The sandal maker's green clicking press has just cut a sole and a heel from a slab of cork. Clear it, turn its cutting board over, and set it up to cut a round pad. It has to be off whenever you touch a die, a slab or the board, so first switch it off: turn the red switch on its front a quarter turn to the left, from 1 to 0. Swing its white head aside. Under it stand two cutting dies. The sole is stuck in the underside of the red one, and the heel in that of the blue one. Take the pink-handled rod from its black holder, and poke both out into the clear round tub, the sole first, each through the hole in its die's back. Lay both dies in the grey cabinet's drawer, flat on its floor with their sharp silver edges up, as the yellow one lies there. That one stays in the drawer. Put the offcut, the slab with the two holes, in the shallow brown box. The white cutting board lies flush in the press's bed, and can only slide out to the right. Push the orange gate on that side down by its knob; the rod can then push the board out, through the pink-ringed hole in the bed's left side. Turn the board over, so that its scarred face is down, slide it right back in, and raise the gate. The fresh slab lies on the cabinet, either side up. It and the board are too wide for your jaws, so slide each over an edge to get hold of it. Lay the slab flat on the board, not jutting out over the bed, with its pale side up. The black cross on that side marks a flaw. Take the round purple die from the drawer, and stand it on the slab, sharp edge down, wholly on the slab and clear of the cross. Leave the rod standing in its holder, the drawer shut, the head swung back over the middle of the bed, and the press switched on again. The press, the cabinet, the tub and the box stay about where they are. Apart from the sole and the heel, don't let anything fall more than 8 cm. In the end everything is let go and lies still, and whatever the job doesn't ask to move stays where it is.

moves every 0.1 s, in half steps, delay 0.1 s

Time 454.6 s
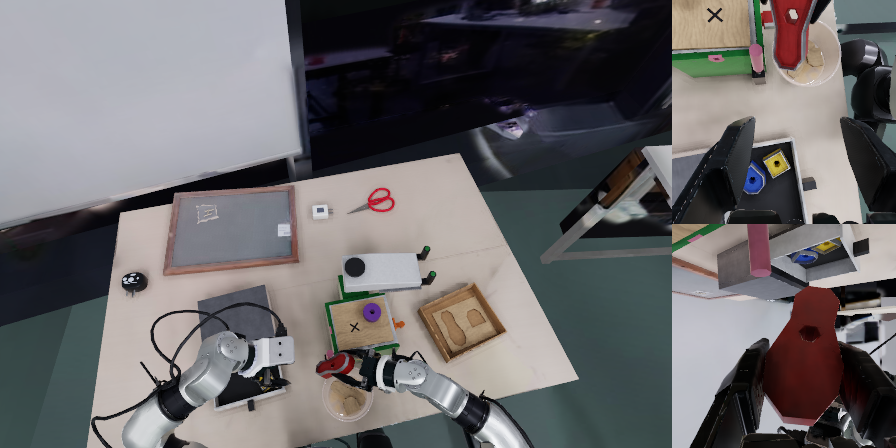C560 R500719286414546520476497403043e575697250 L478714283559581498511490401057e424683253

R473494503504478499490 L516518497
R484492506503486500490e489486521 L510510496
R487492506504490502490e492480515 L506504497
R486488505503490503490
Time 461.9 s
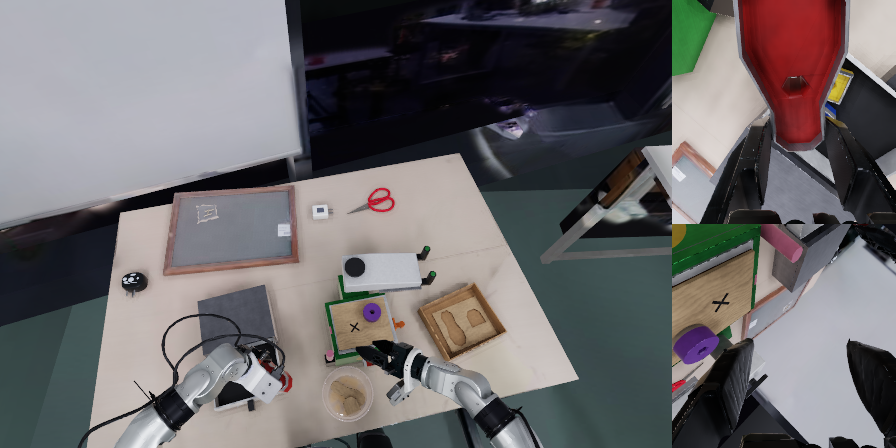C560 R516718296421544543442424471064e578684241 L460735288524596514438527426034e420686245

R499502496394556558500 L446530511513540526490
R499502496394556558500 L444532510510540526490
R501504499392556557500 L441532510509540527490
R502506496392556557500 L441530510509538527490
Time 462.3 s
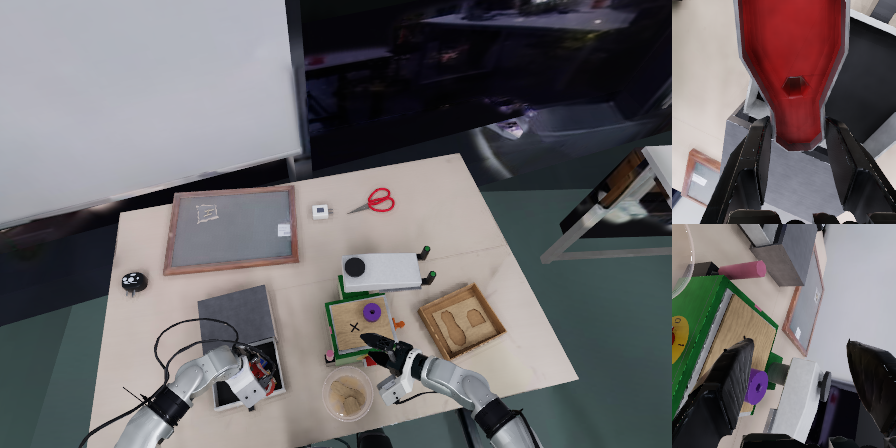C560 R516717296421543543473412538064e578685241 L451740290514597518419521446034e419687245

R502506496392556557500 L441532510509540527490
R502506493392556557500 L443532508506540527490
R500506494391556555500 L443532508506540527490
R500508494391556555500 L440530508507538529490
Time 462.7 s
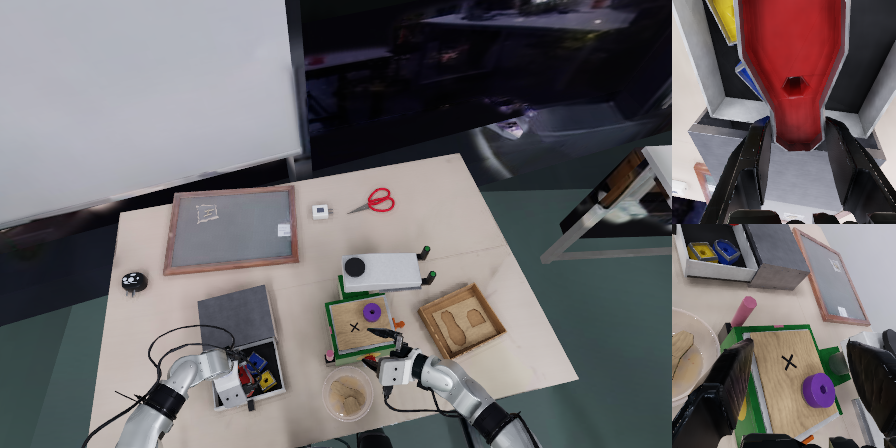C560 R517717296421543543519450585064e578684240 L442745292503598521406510468034e419688246

R526510508428548543500e504502486 L457520504505524520490
R554508521466540528500e505502476 L476510500502512511490
R565496533496532514500 L494502500
R567486542507530510500
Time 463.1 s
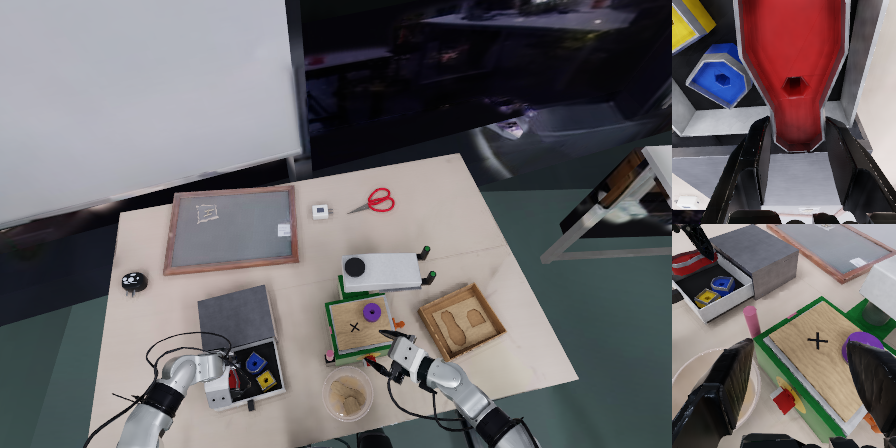C560 R522720298424543548550493586064e579684238 L436749293497597524402501482034e419689246

R570492542505530512500
R570498539505530512500
R575502538504532510500
R577502538504534510500
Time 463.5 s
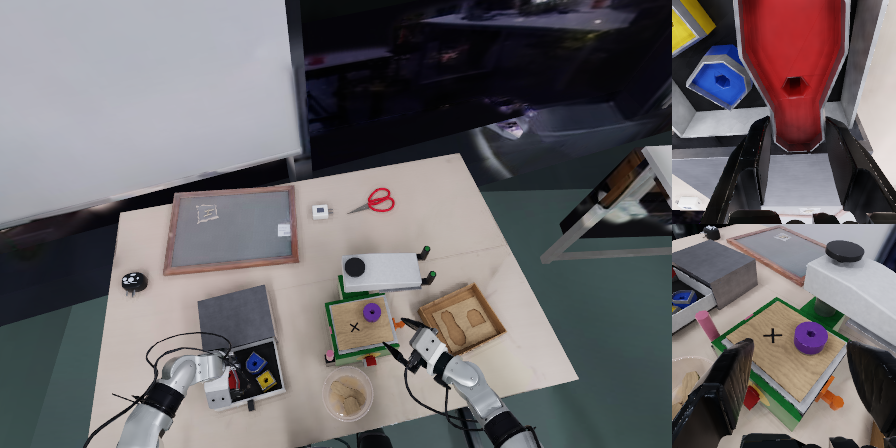C560 R533718305430536562564493576064e579683236 L436749293497597524402501482034e419689246

R576502536502532509500
R577502538502532511473
R579504539502534511473
R576504536502532511484
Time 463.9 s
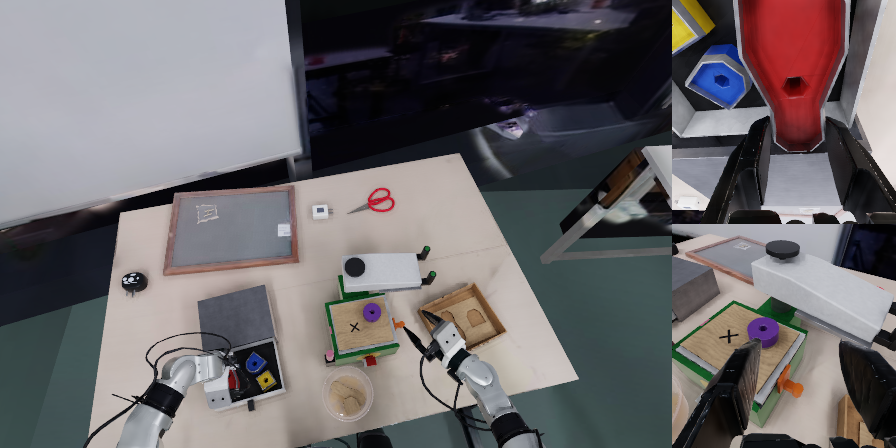C560 R545718311441531575577495563047e579684236 L436749293497597524402501482034e419689246

R579504537502534509500
R579504539502534509500
R577506538502532509500
R554504524503522506500
